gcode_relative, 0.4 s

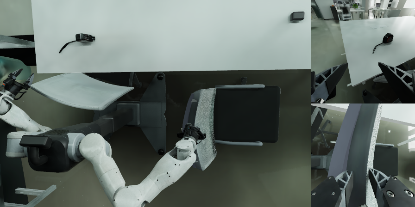R 43 -645 165, 25 -14 -96, 5 -99 15, 26. L 360 397 148, 76 -33 -56, -39 -92 2, 80. Camera 322 -642 1306, -12 18 -98, -1 -98 -18

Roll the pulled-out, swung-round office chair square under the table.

T1 G91 G1 X-9.2 Y15.5 Z0.5 A0.3 B0.2 C2.4 S0.0
